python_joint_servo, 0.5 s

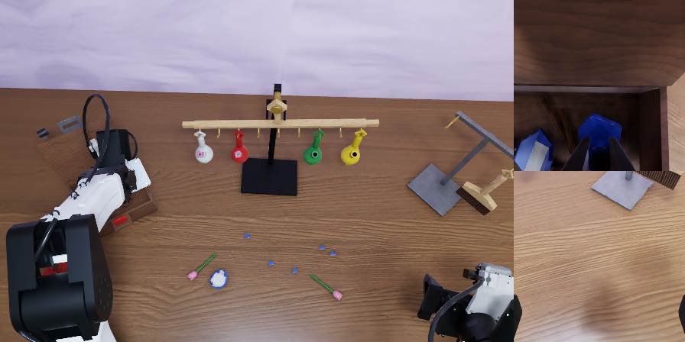R joints -18 24 28 -43 -5 -4, 203 -299 184, 76 -15 -63, -20 -98 0, 96. L joints 9 118 73 -16 -11 -18, 465 362 50, 45 26 -85, 51 -86 0, 14. Camera 66 59 849, 47 -1 -88, 1 -100 2
right.servo_j([-0.310, 0.426, 0.495, -0.746, -0.079, -0.065])
right.gripper.move(0.096)
left.servo_j([0.149, 2.060, 1.279, -0.281, -0.195, -0.308])
left.gripper.move(0.014)

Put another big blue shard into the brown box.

left.servo_j([0.150, 2.060, 1.279, -0.273, -0.202, -0.306])
left.gripper.move(0.027)
